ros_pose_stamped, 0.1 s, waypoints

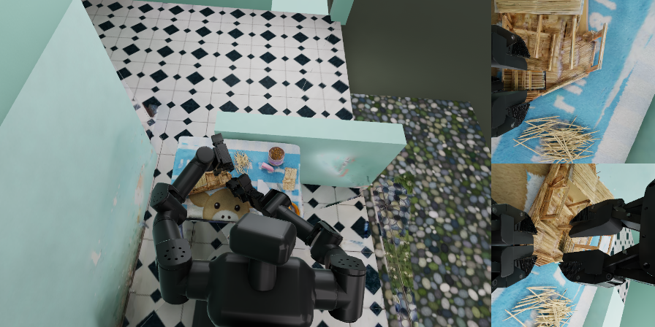R 529 153 27, 60 61 -51, 71 -70 -1, 2. L 567 192 65, 18 8 -98, 41 -91 0, 29. Camera -98 43 1347, 49 3 -87, 8 -100 1
right_pose: {position: {x: 0.5287, y: 0.1534, z: 0.0269}, orientation: {x: -0.803, y: -0.336, z: -0.453, w: 0.193}}
right_gripper: {position: 0.0018}
left_pose: {position: {x: 0.5667, y: 0.1916, z: 0.0652}, orientation: {x: -0.973, y: -0.207, z: -0.097, w: 0.020}}
left_gripper: {position: 0.0292}

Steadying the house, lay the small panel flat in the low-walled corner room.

right_pose: {position: {x: 0.5269, y: 0.1504, z: 0.0206}, orientation: {x: -0.807, y: -0.335, z: -0.446, w: 0.192}}
right_gripper: {position: 0.0012}
left_pose: {position: {x: 0.5647, y: 0.1914, z: 0.0592}, orientation: {x: -0.974, y: -0.205, z: -0.097, w: 0.021}}
left_gripper: {position: 0.0226}
